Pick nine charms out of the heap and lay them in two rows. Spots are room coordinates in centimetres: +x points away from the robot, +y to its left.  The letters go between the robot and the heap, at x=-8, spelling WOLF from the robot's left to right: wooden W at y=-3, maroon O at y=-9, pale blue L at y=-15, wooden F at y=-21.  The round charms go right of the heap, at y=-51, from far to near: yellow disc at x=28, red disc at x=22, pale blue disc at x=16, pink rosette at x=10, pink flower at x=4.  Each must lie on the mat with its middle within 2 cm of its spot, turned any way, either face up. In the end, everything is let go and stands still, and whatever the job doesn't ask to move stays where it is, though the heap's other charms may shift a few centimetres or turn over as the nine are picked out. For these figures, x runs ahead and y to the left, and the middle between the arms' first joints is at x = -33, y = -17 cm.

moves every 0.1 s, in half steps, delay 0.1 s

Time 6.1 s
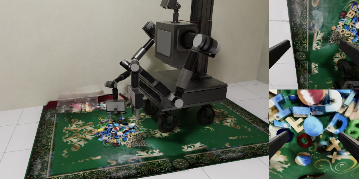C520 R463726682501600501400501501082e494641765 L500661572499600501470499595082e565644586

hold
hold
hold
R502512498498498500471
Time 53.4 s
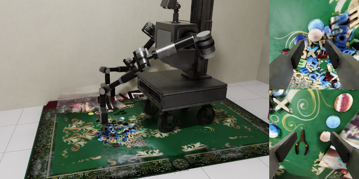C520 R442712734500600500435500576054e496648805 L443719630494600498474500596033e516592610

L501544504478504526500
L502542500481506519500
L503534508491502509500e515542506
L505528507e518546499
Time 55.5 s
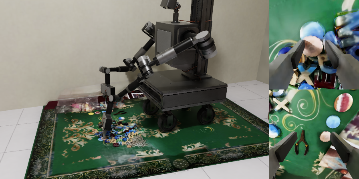C520 R442712734500600500435500576054e496648805 L442734632476596484474510596033e522605615

L502506500e510518497
L502508500
L500500500
L500500500
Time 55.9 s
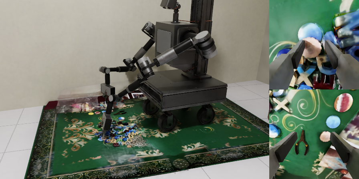C520 R442712734500600500435500576054e496648805 L441734632475596484474510596032e523607615

L500498498
L504496501
hold
hold
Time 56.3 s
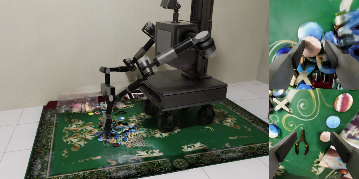C520 R442712734500600500435500576054e496648805 L442734632476596484474509596032e523607614

L500502500
hold
L500502500502500502514
L500502500504500501514
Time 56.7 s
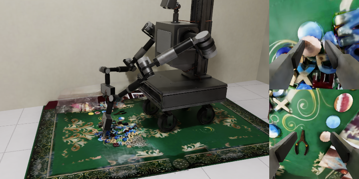C520 R442712734500600500435500576054e496648805 L442734632475596484474509596037e523607614

L500500500500500500500
L500500500500500500500
L500500502
hold
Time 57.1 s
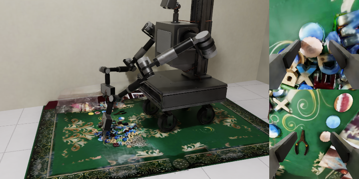C520 R442712734500600500435500576054e496648805 L442734632475596485474508596046e523606613

hold
L500494502504500501500
L500488502506500501500
L502488490509500503500
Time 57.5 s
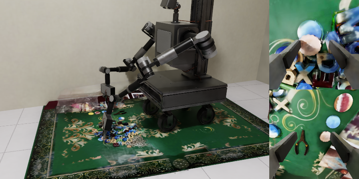C520 R442712734500600500435500576054e496648805 L443734633475596487474506596046e522606610

L508494485513500504500
L506498485508500501500e507500454
L501498492e507508481
hold
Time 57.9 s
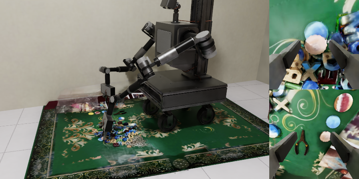C520 R442712734500600500435500576054e496648805 L443732630473596493474500597046e522603601

hold
hold
hold
L500506498500500500505
L500510498500500502505
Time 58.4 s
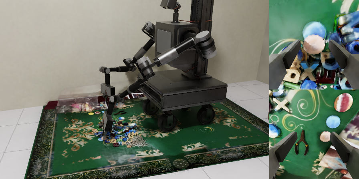C520 R442712734500600500435500576054e496648805 L443733630473596494474499597048e522604601

L502508500
L502506500
L500506500
L500506500e511520504
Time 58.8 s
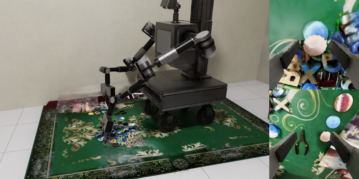C520 R442712734500600500435500576054e496648805 L443734630473596494474499597051e523605601

L500506500e512522502
L502508502
L500500500
L500500500
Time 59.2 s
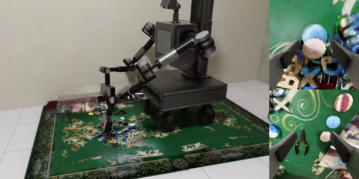C520 R442712734500600500435500576054e496648805 L442734630472596494475499597051e524608601

hold
hold
hold
hold
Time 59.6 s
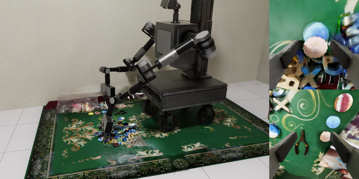C520 R442712734500600500435500576054e496648805 L442735630472596494474499597051e525608601

L502502502
L505504503
L502504502
L502504502
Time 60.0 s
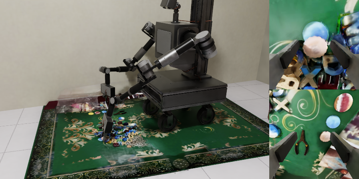C520 R442712734500600500435500576054e496648805 L442735630472596494474499597051e525608601

L502504502
L500500500
hold
hold
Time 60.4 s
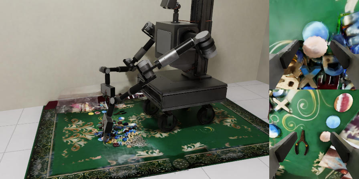C520 R442712734500600500435500576054e496648805 L442735630472596493474499596051e525608602

hold
L499502504500500500509
L499502508500500500509
L500502510500500500512
L498502512500500500510
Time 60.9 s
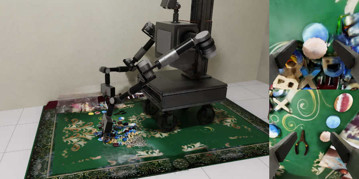C520 R442712734500600500435500576054e496648805 L442735630472596493473499596063e525608603

L502494510
L503484504
L502490490500500500482e505502477
L505498479500500498482e511510476
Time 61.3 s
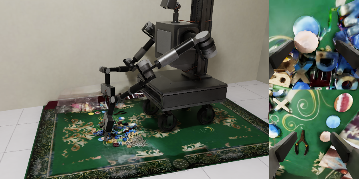C520 R442712734500600500435500576054e496648805 L443734633473596494474499597062e525608603

L502498490
hold
hold
hold
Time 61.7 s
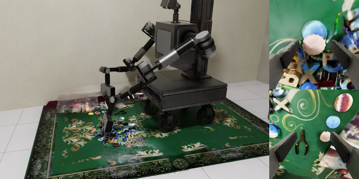C520 R442712734500600500435500576054e496648805 L443734631473596494474499597051e525609600

hold
L498502498
L497504496
L500506498
L500506500
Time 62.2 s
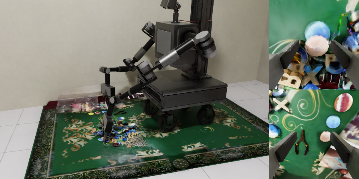C520 R442712734500600500435500576054e496648805 L443734629473596493474500596051e526609600

L500506502
L502506502
L500506500e508514501
L500500500
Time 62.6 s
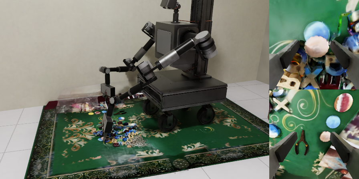C520 R442712734500600500435500576054e496648805 L442735629473596493475500597051e526610601

L500500500500500500500
hold
hold
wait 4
L501502496500500500509
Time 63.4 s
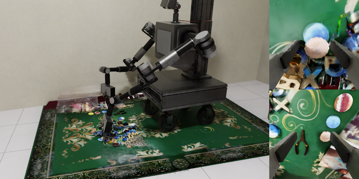C520 R442712734500600500435500576054e496648805 L442735630473596493475500597051e527611601

L503502491500500500509
L505502491500500500511
L502502490500500500509
L501492494
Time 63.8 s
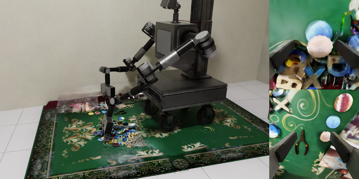C520 R442712734500600500435500576054e496648805 L443736628473596493475500597068e527611600

L500482498
L500488510500498500482e503504495
L499496520500498500482e505512509
L499500518
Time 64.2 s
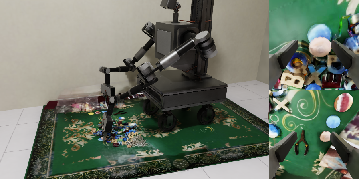C520 R442712734500600500435500576054e496648805 L443733628473596493474500597053e527611598

L501502504
hold
hold
hold
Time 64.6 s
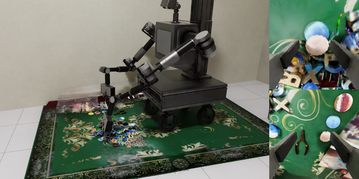C520 R442712734500600500435500576054e496648805 L443733630473596493474500597051e527612599

L501502504
L499504504
L499506504
L500506502
L502506500
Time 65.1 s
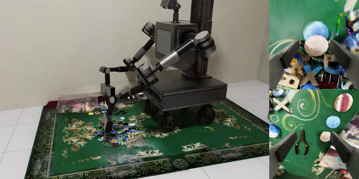C520 R442712734500600500435500576054e496648805 L443734630473596493474500596051e527612601

L500506500
L500506502
L500506502
L500506500e509512503
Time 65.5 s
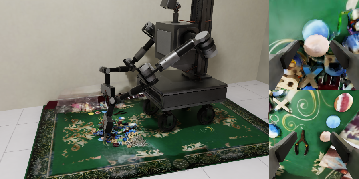C520 R442712734500600500435500576054e496648805 L443736630473596493474500596051e528613602

L500506500e509514503
L502506502
hold
hold
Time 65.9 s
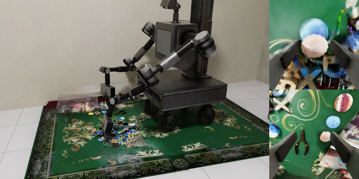C520 R442712734500600500435500576054e496648805 L443737631473596493474500597051e529615603

hold
L500500500500500500477
L500500500500500500477
L500500500500500500487
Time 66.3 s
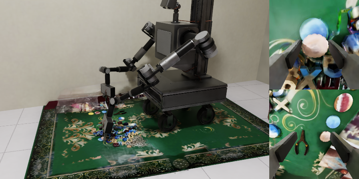C520 R442712734500600500435500576054e496648805 L443737631473596493474500597042e529615603

L500500500500500500487
L500500500500500500487
L500486500
L500474500
L500466500
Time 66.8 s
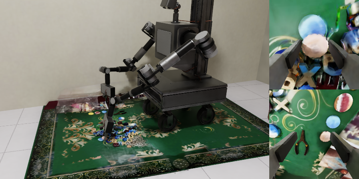C520 R442712734500600500435500576054e496648805 L444736632474596493474499597042e529614601

L498460498
L498468500
L498476498
L498488498
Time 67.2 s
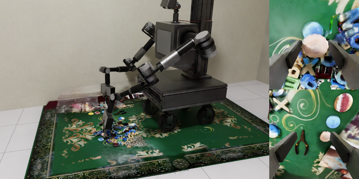C520 R442712734500600500435500576054e496648805 L444728632474596494474499597042e528611596

L498498498
hold
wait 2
L511498519500506500507
L524498539500512498500
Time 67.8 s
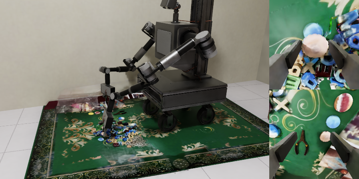C520 R442712734500600500435500576054e496648805 L444727632473596494475500597042e527610595

L542500566501524496500
L556500591501536494500
L564500603499548492500
L568500611501558494500
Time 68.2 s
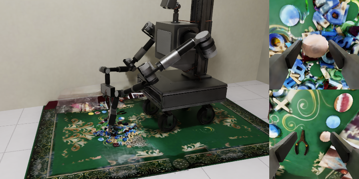C520 R442712734500600500435500576054e496648805 L453727647476597499497500600042e527610595

L570498615503564495500
L571498610501566496500
L569498611504566497500e503516530
L568500613504568499500e507520533
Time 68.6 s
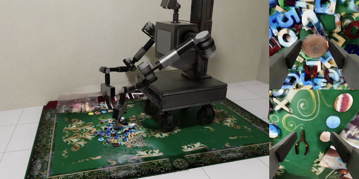C520 R442712734500600500435500576054e496648805 L468726671482598511545499589042e526610600

L570502613506564501500
L570498615507558503500
L569504607505550503500
L564506603507542503500
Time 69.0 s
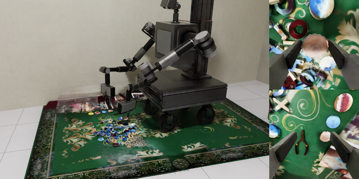C520 R442712734500600500435500576054e496648805 L483726695488597522581497559042e527613608

L540528563505526503500e522536539
L518546526502514502500e531544528
L509538509500506500500
L505526503
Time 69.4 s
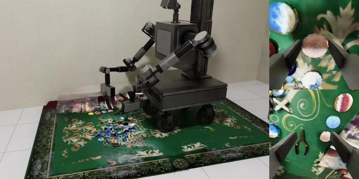C520 R442712734500600500435500576054e496648805 L490733706490596526590497543042e531619616

L500512502500500500514
L502504502500500500510e508510499
Le508510499
hold
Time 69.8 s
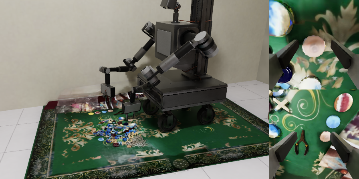C520 R442712734500600500435500576054e496648805 L490735708490596526591498542053e532621618

hold
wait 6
L500476498
L500454498
L460450478504504501500
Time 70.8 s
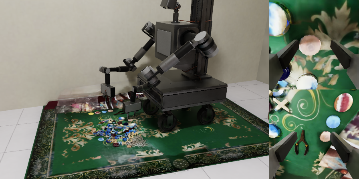C520 R442712734500600500435500576054e496648805 L492732708491596527591497542052e532620616

L422452455507508505500
L406468441507508507500e488480461
L404486440505508507500e496490474
L435510459503504504500
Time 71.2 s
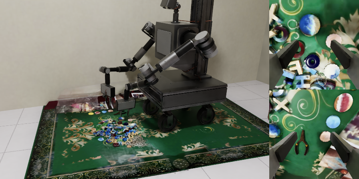C520 R442712734500600500435500576054e496648805 L476724699489594531593498536052e528615609

L466526479502502502500
L487528492
L498526498
L502516500
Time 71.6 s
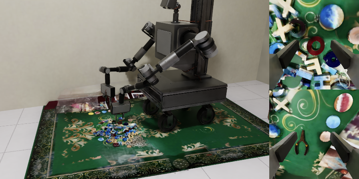C520 R442712734500600500435500576054e496648805 L468729693488594533594500535052e529616610

L502504502
hold
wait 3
L502508498
L504514497
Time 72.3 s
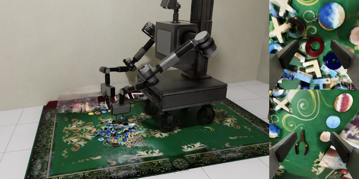C520 R442712734500600500435500576054e496648805 L469730693488594533594500535052e530617611

L504516499
L500518500
L500512500
L502508500
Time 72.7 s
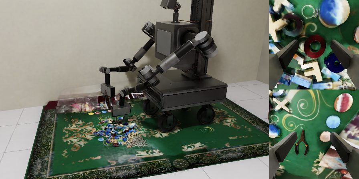C520 R442712734500600500435500576054e496648805 L469734693488594533594500535052e531619612

L500506500e511514504
L500506500e513516506
L503506504
L500506500
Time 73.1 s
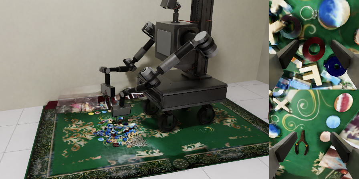C520 R442712734500600500435500576054e496648805 L469735694488594533594500534052e532621614

L500506500
L500506498
L500504500
L500504500
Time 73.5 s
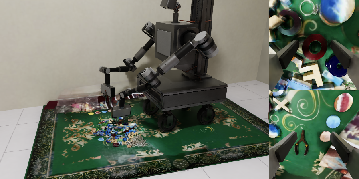C520 R442712734500600500435500576054e496648805 L469736693488594533594500535052e533622614

Le509510503
Le509510503
L503500504
hold
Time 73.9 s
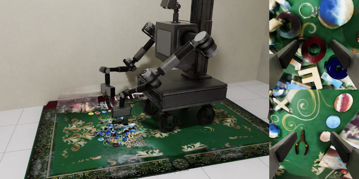C520 R442712734500600500435500576054e496648805 L469736694488594533594500535052e534623615

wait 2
L499500496
L499500492
L499500494500500500475
L500500498500500500475
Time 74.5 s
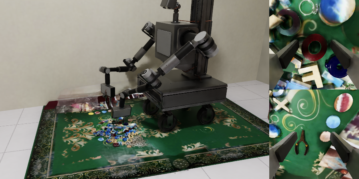C520 R442712734500600500435500576054e496648805 L469737693488594533594500535046e534623614

L500500500500500500488
L500500500500500500488
L500500500500500500488
L500486500
L500474500
L498466500
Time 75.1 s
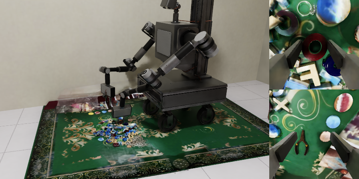C520 R442712734500600500435500576054e496648805 L470735694489594533594499534040e534623613

L498462498
L498470498
L498478498
L500490498e503504495
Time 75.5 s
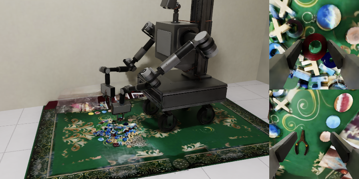C520 R442712734500600500435500576054e496648805 L470728694489594534594499534040e532620609

Le506508501
hold
hold
hold
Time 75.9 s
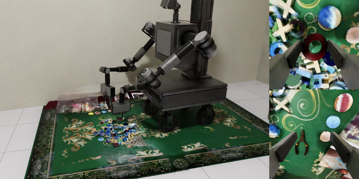C520 R442712734500600500435500576054e496648805 L469727693488594533594500535040e532621607

hold
L517500493498506500507
L536500484498512498500
L563498472498530498500
L581500459496546499500
L591498458498556498500
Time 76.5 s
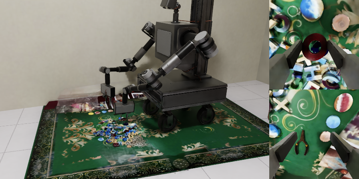C520 R442712734500600500435500576054e496648805 L480727689495594533598499517040e533620600

L592498454500564498500
L590498456503566495500
L586500456505564495500
L590498456510564497500
